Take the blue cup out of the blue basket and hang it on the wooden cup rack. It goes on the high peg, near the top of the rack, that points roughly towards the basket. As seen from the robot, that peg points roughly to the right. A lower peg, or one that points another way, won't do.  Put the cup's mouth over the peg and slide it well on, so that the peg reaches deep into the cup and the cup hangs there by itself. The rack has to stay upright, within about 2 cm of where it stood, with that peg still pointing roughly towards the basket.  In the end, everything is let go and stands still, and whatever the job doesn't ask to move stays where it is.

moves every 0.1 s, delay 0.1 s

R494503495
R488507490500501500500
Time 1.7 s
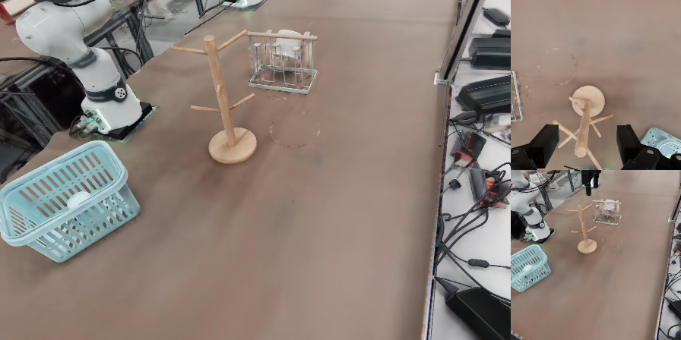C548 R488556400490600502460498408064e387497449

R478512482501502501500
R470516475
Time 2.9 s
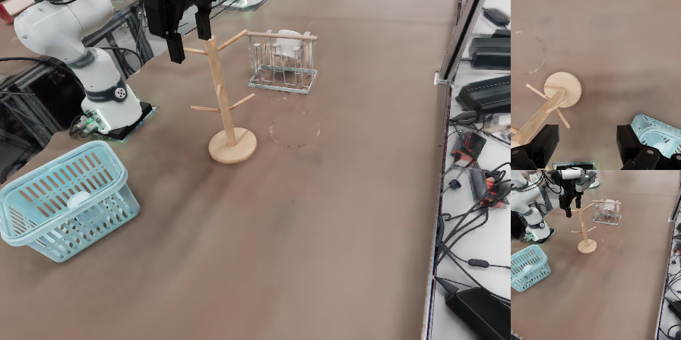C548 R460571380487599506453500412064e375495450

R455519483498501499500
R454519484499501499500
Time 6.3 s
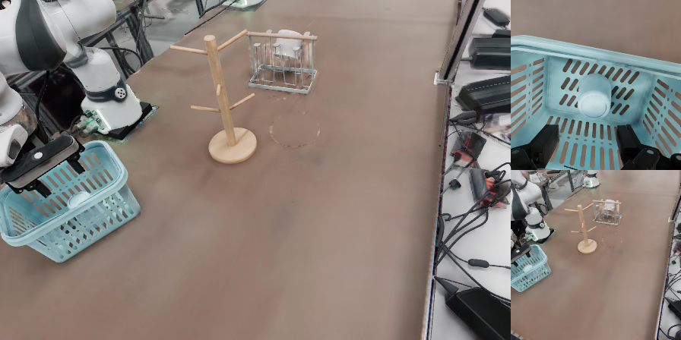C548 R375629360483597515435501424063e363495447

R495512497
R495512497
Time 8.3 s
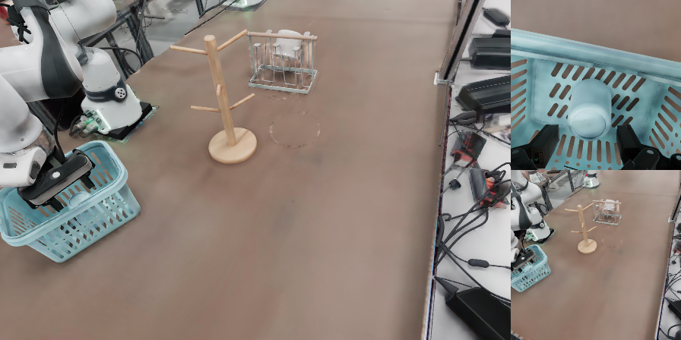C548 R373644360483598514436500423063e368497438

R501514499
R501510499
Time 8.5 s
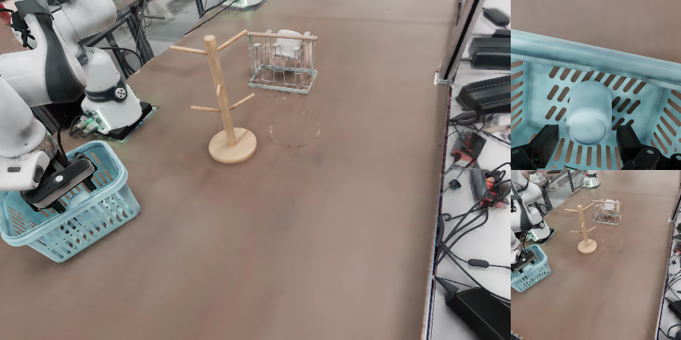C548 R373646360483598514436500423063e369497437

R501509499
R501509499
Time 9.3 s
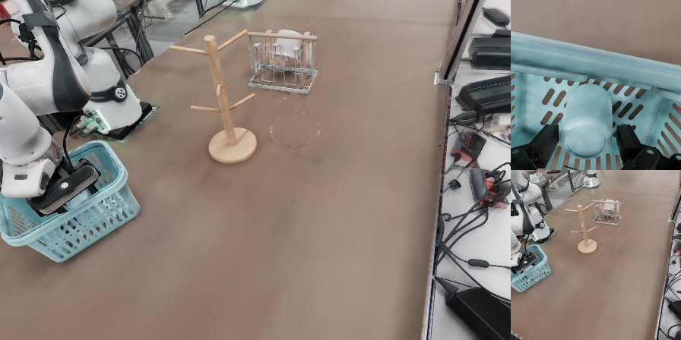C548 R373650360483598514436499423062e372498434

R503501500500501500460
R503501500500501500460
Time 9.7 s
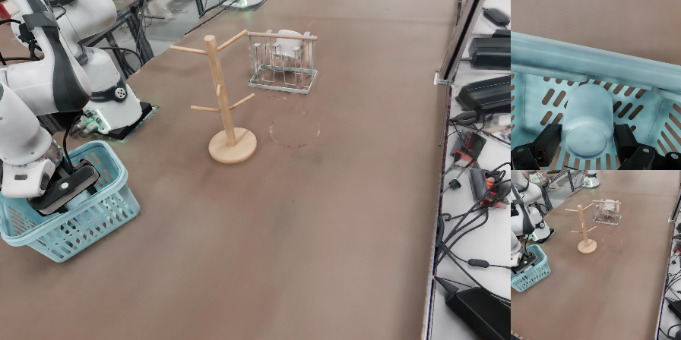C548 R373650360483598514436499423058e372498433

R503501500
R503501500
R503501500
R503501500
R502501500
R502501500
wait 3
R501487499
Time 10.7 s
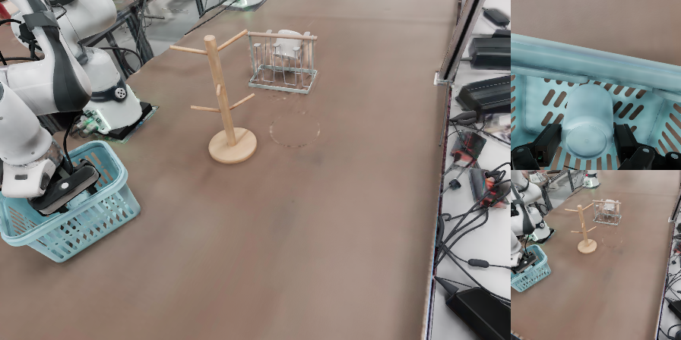C548 R373650360483598514435500424058e372498433

R501474499
R500451500
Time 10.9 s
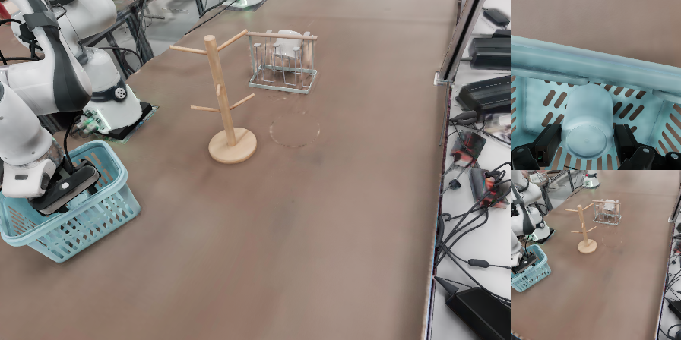C548 R373650359483598513435499424058e371498434

R499431502501499499490
R499415504499495495490
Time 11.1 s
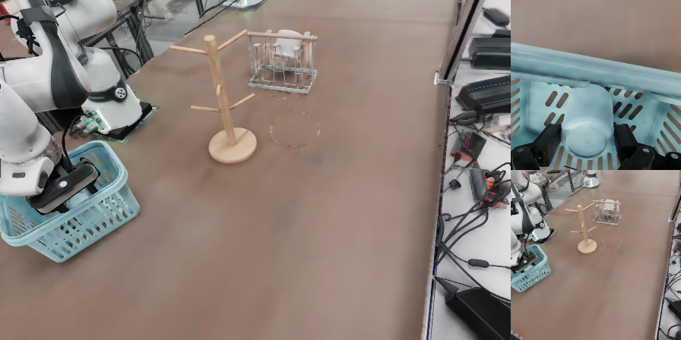C548 R375644359484598514435500424058e369497437

R497430505499495496490
R496429510498492493490
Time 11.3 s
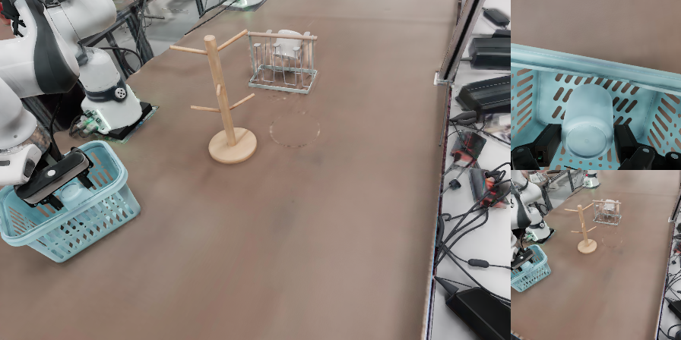C548 R377632358488598512435501424058e363495446

R498430516498490492490
R501426520498488490490
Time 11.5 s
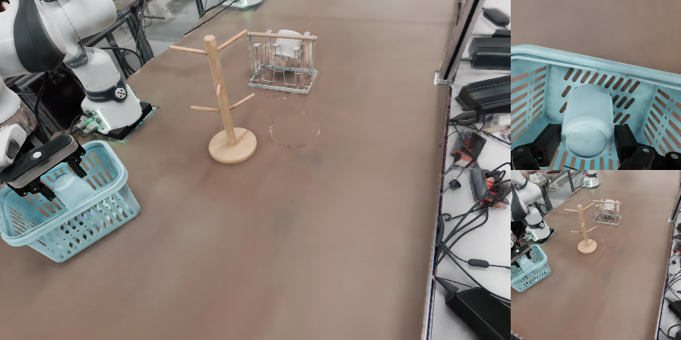C548 R377626358490599511437503422058e359494451

R508424526498487489490
R514424531497486488490
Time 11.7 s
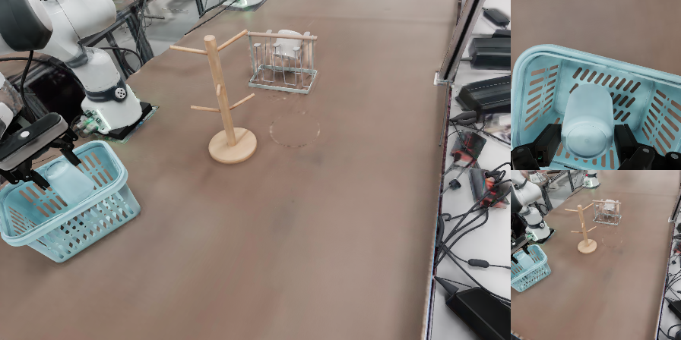C548 R379616360494599510441505419058e354495459

R517436532497484485490
R518449531496483482490
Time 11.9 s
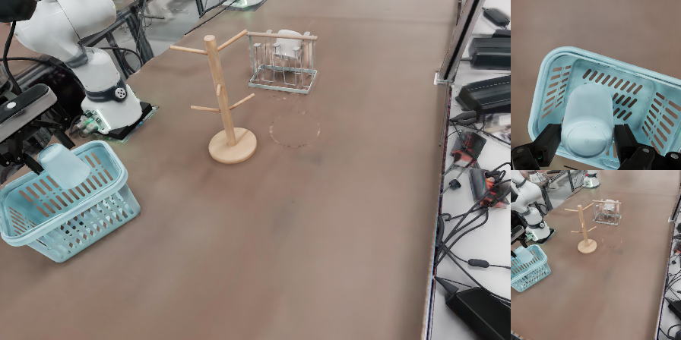C548 R382606363500600507447506416058e349496466

R518460532496481480490
R517468533496481479490
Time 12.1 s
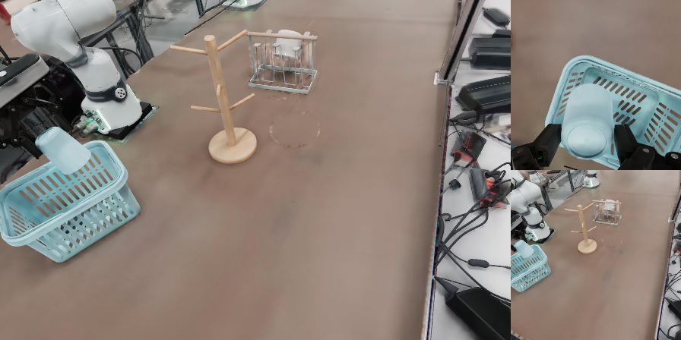C548 R385599365508600505454508412058e344498473

R520470536497480478490
R524470538496480477490
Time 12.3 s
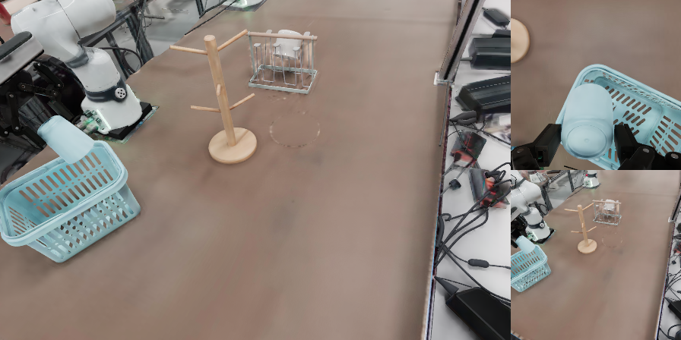C548 R388596369517598504462510408058e339500477

R527470541496480478490
R529470543496480479490
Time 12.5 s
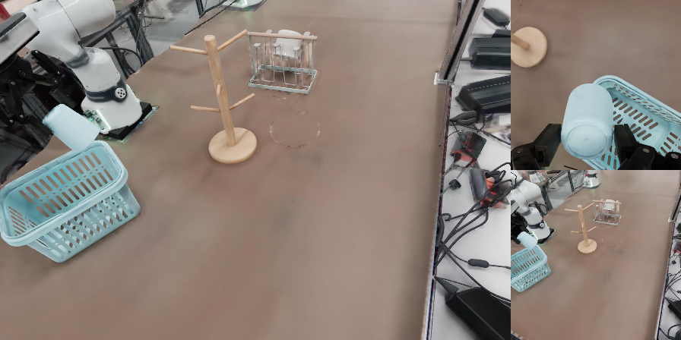C548 R393592372527596504471512405058e334503482

R521478535497485484490
R522478535497485484490
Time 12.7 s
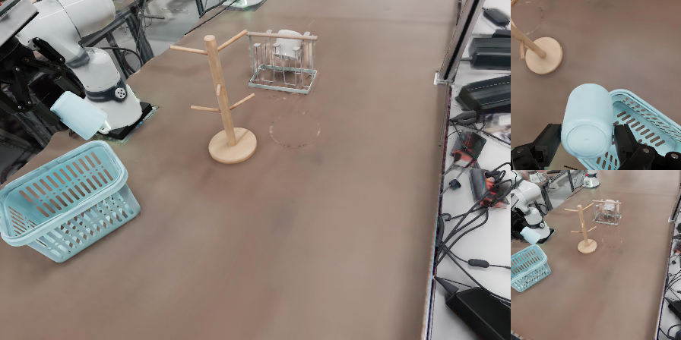C548 R397588377534594504479512403058e329507485

R523479536497485483490
R518483531498487487490
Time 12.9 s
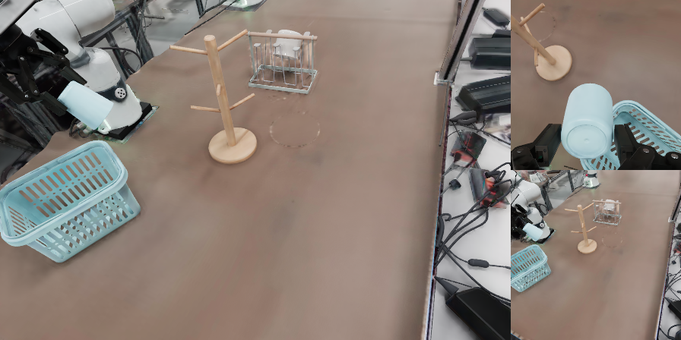C548 R401585380540592504485511402058e325510487

R519481533497486486490
R522479535497485484490
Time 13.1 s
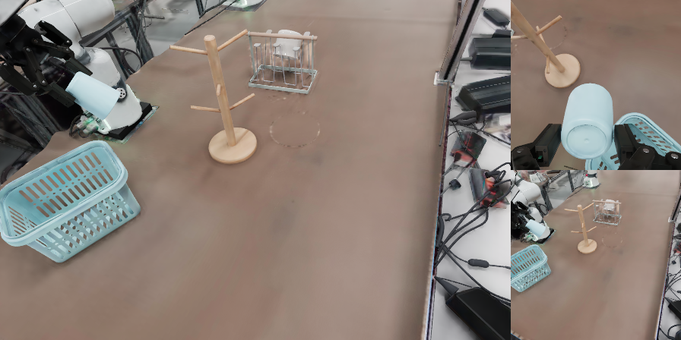C548 R404583383544589505490511401058e322512489

R517482530498487487490
R519480532497486485490
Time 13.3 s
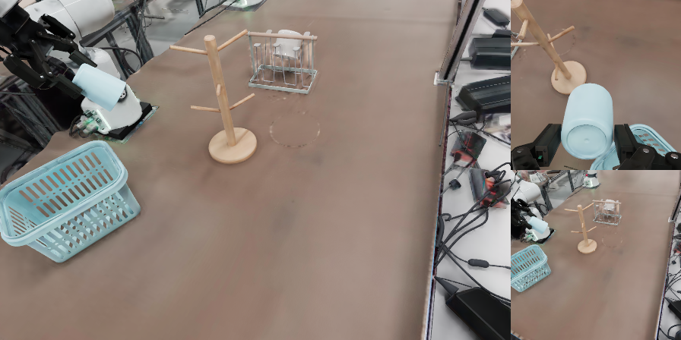C548 R408580387550586506496510401058e319515490

R522478534497485484490
R517483530497487487490
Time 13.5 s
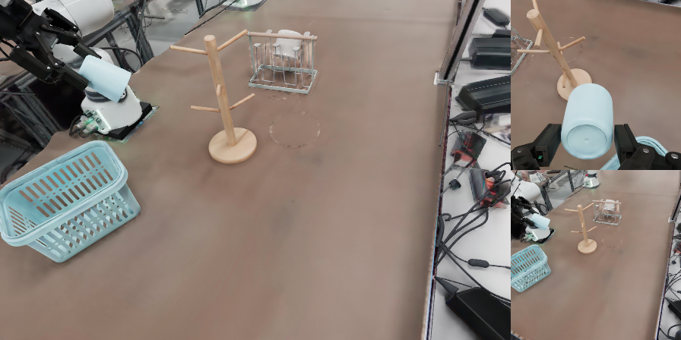C548 R411578390554584508501508400058e316518491

R517482530497487486490
R516483529497487486490
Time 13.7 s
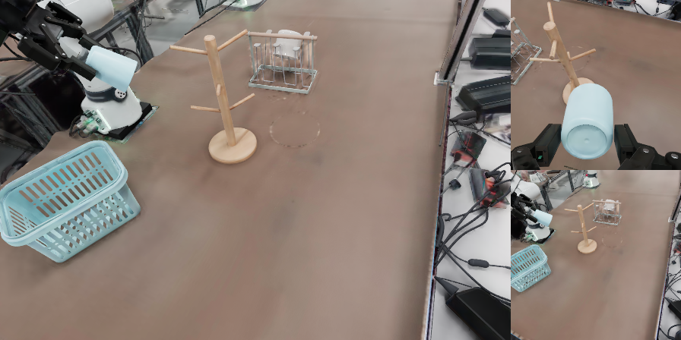C548 R414576393558581509506507400058e314520491

R517483528497487486490
R512487522498490489490
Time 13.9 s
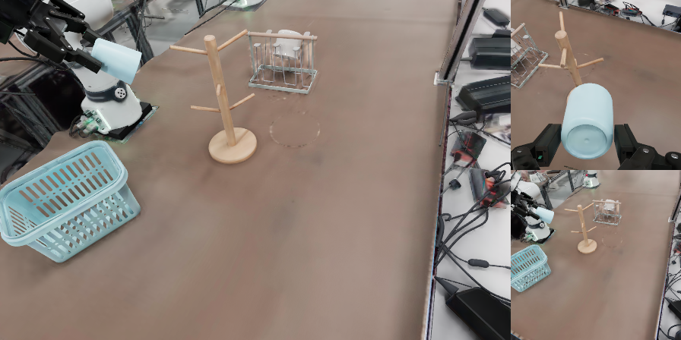C548 R417573396562577512512506401058e311523491

R510488520498491490490
R508489517498492491490
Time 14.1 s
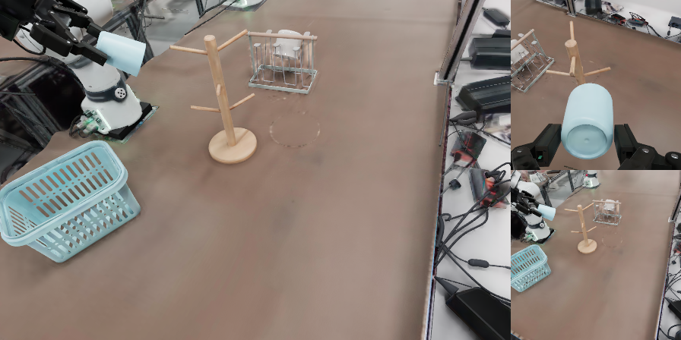C548 R419572398564575513515505401058e309525491

R508490516497492491490
R507491515497493492490
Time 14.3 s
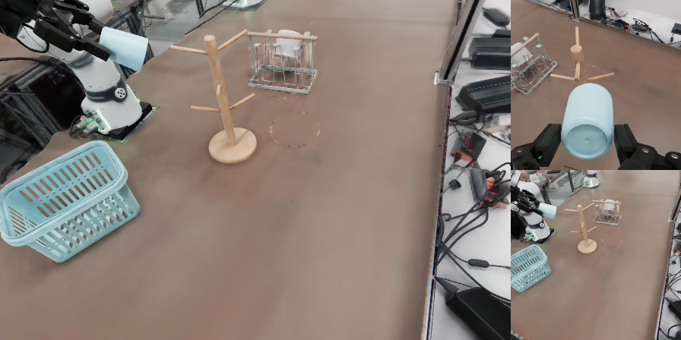C548 R421571400566573515518504402058e308526490

R507491513497493492490
R506492512498494493490
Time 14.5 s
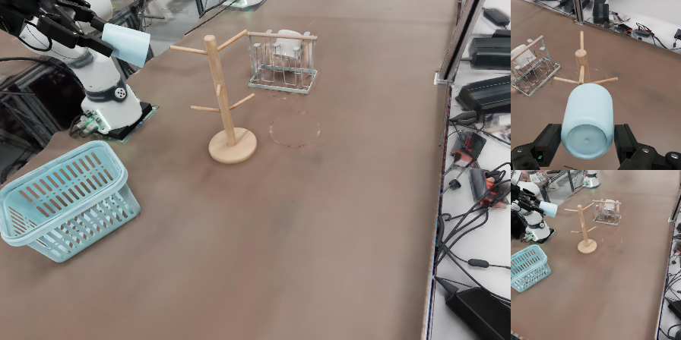C548 R422570402567572516520503402058e307527490

R506492511498494493490
R506492510498494493490
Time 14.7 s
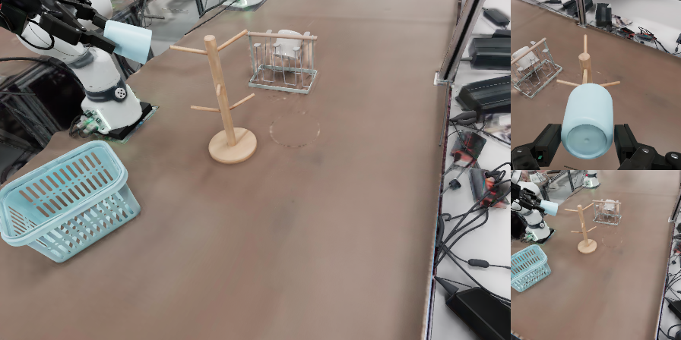C548 R423569403568571516521502402058e306528490

R505494508498495493490
R503495506498496494490
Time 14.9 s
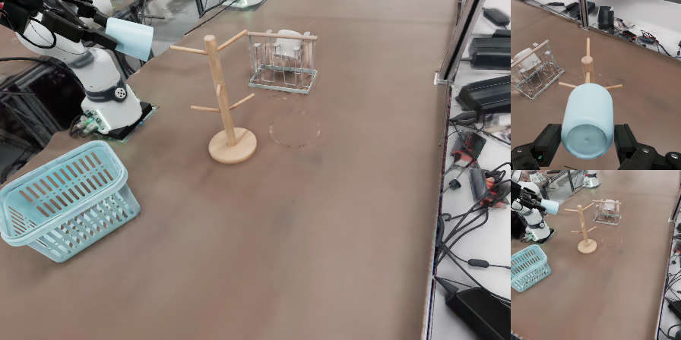C548 R424568404569570517523502403058e306528490

R501496505498496495490
R500497504498497496490
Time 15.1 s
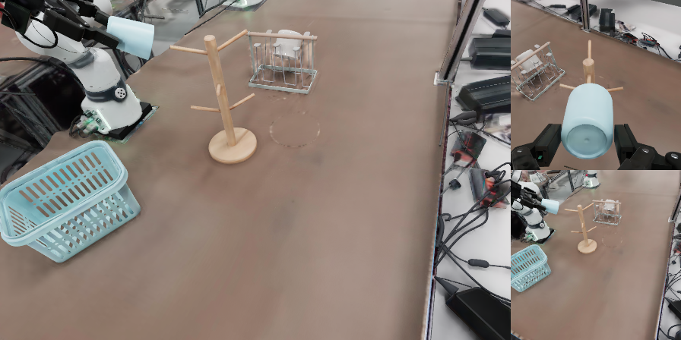C548 R424568404569570518523502403058e305529489

R500497504498497496490
R500497504498497496490
R500497504498497496490
R500497504498497496490
R500497503498497496490
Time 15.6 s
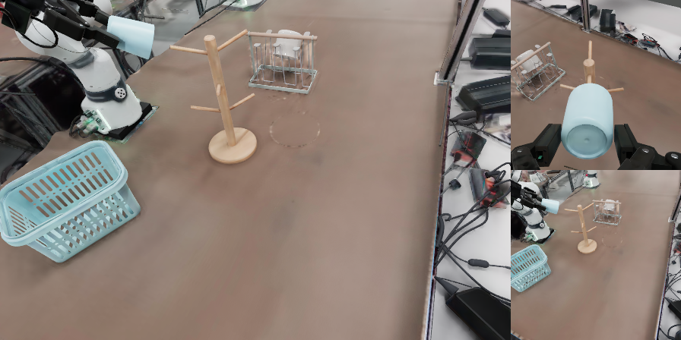C548 R424568404570570518524501403058e305529489

R500498503498498497490
R500498502499499498490
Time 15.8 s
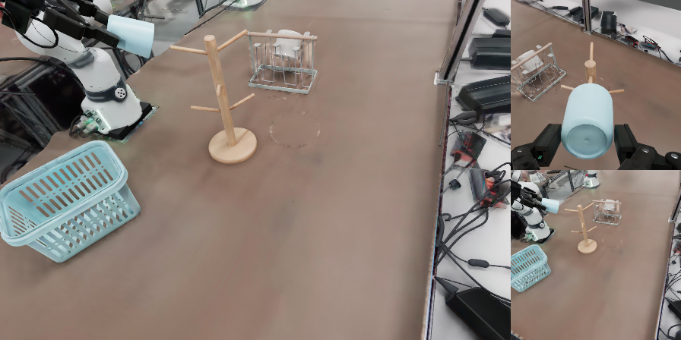C548 R424568405571568518525500403058e304530489

hold
hold
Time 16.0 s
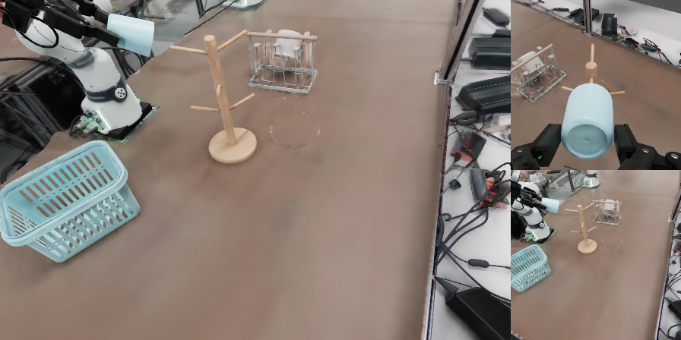C548 R424567405571568518525500403058e304530489

hold
hold
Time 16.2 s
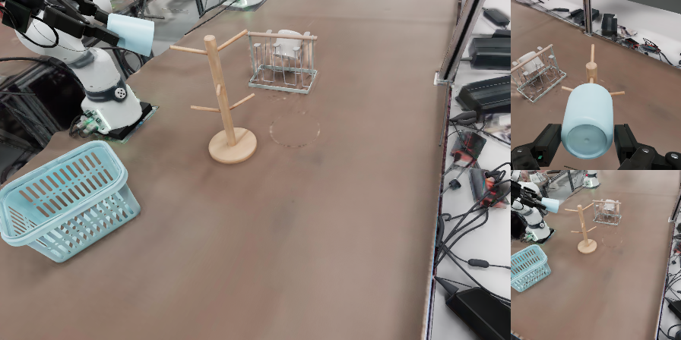C548 R424567405571568518525500403058e304530489

R505505501
R510510503499499500490
R518517505499498501490
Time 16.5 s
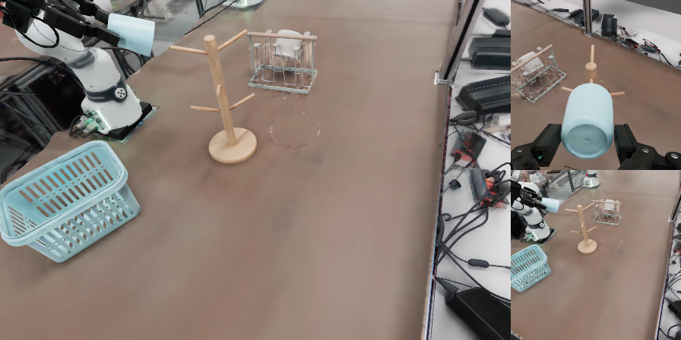C548 R425568405571568518525499403058e303531489

R524522506
R527525507
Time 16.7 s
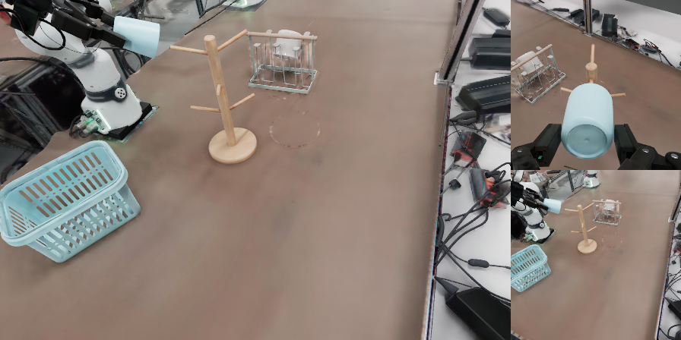C548 R428570406571568518526498403058e303530487

R528527506
R528527506
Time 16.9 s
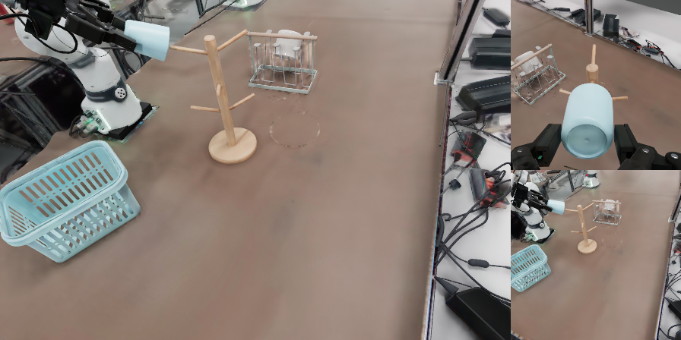C548 R432574408572567519526498404058e302530484

R525526504
R519521502
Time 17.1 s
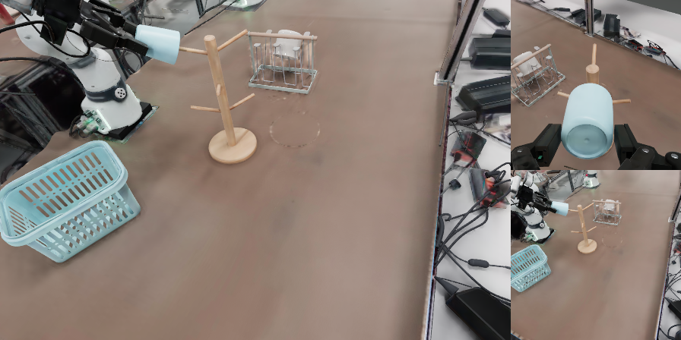C548 R437577409572567519527499404058e302528482

R516518501
R514515500
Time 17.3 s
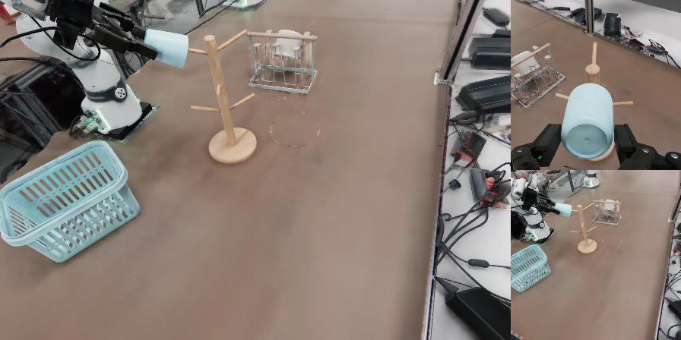C548 R439580410572567519527499404058e303527480

R512514500e514481493
R511513500e514481494
